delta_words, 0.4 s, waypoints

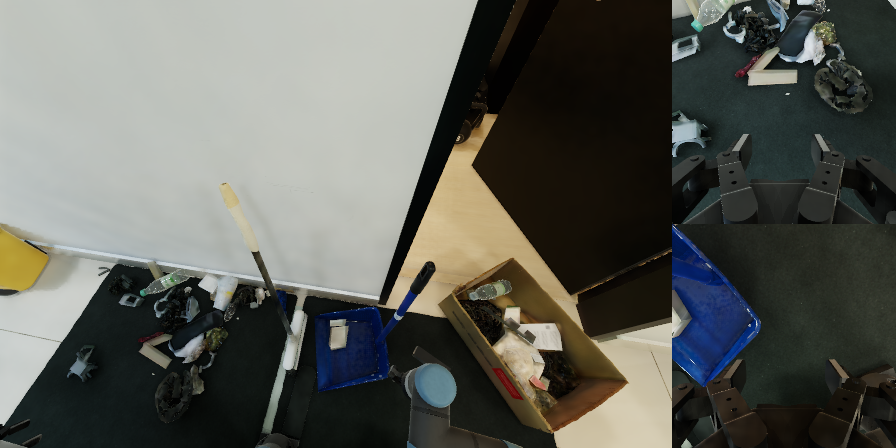R 181 919 31, -1 100 1, 81 1 -59, 71. L -875 902 -77, 28 83 47, 86 0 -51, 55. Camera 1198, -3 83 55, 100 3 0

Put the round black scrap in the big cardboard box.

R left 161 down 15 near 1 ccw 13 tipright 1 open 1 L right 0
